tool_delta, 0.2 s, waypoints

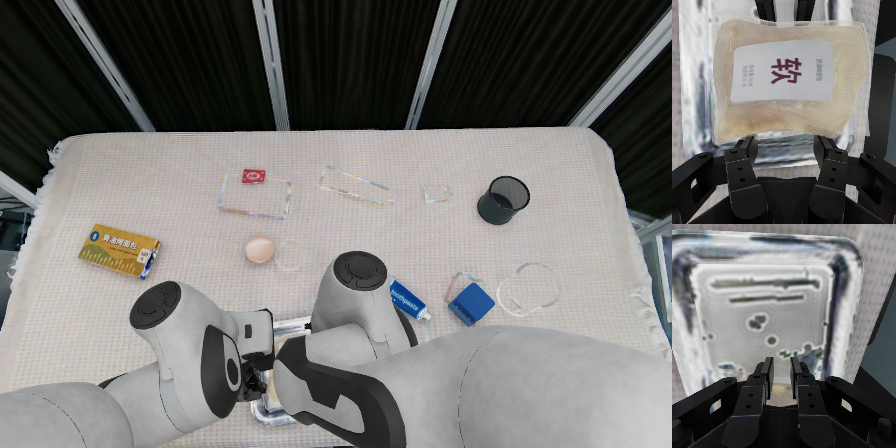R -18 797 74, -16 96 -25, 18 -22 -96, 17. L -134 800 56, 25 95 -17, 14 -21 -97, 51. Camera 857, 1 91 41, 100 -1 0

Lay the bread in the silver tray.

R494498506501499499499 L504499507500501501499
